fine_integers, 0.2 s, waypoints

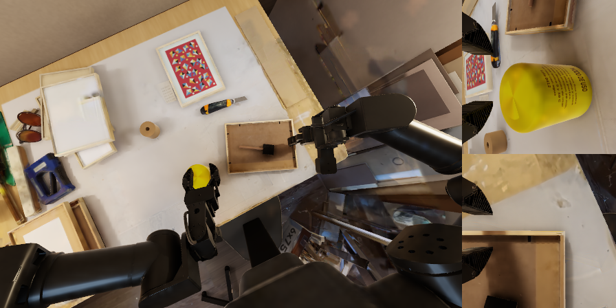R 285 -315 38, 0 1 -100, 35 94 1, 40. L 337 68 141, 68 -12 -73, 18 98 0, 60. Camera 286 -19 701, 10 -5 -99, -42 -91 0
28455,-31530,3775,5562,30907,96,4047,33660,6830,14138,2118,23765,-881,5985

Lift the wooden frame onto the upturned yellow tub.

28464,-31530,3793,5577,30913,105,4018,35262,4028,15655,2361,24079,-956,3970
